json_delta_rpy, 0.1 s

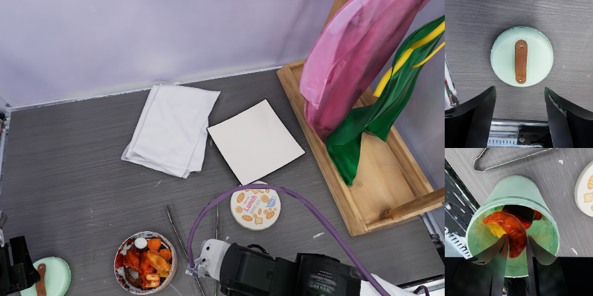R 139 -65 151, 17 31 -93, 87 -49 0, 22. L 250 418 102, 29 1 -96, 5 -100 1, 57. Camera 147 2 769, 42 -10 -90, -22 -98 0

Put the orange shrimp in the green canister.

{"right": {"position": {"x": 0.0, "y": 0.7, "z": -7.9}, "rotation": {"roll": 0.2, "pitch": 0.1, "yaw": 0.0}, "grip": 0.00}}
